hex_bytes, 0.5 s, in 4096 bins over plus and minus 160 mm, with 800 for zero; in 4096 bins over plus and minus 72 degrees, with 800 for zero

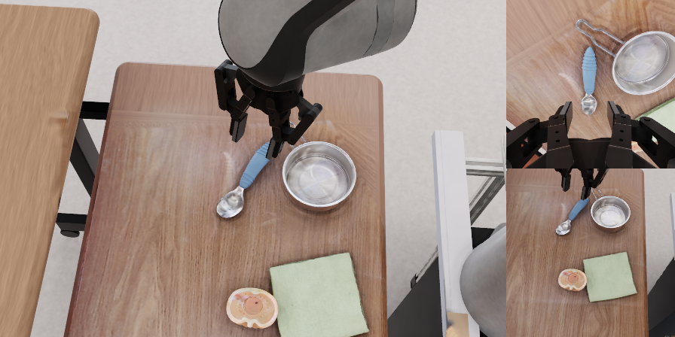R 4 696 397, -16 95 -26, 86 1 -51, 42. Camera 792, 0 89 45, 100 0 0

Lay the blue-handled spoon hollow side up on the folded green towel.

8737D786280C7E4814815
